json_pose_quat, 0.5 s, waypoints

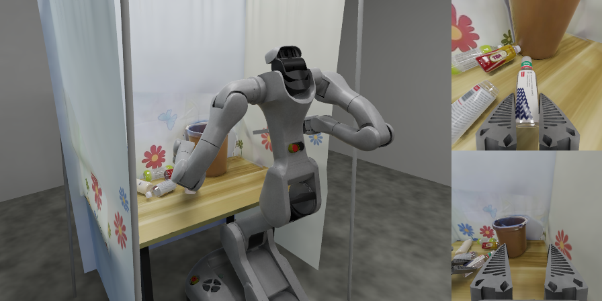R 228 -238 310, 94 4 -33, 3 -100 -4, 109. L 358 132 40, 51 -39 -77, -62 -79 -1, 64. Base. Camera -1075 865 820, 78 -52 -34, -55 -83 0
{"right": {"position": [0.228, -0.238, 0.310], "rotation": [0.023, -0.814, -0.001, -0.580], "gripper": 0.109}, "left": {"position": [0.358, 0.132, 0.040], "rotation": [0.108, 0.887, -0.309, 0.325], "gripper": 0.064}, "base": [0.000, 0.000, 0.000]}

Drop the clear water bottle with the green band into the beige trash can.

{"right": {"position": [0.263, -0.124, 0.330], "rotation": [0.184, -0.773, 0.016, -0.606]}, "left": {"position": [0.347, 0.148, 0.160], "rotation": [0.145, 0.817, -0.320, 0.457], "gripper": 0.040}}
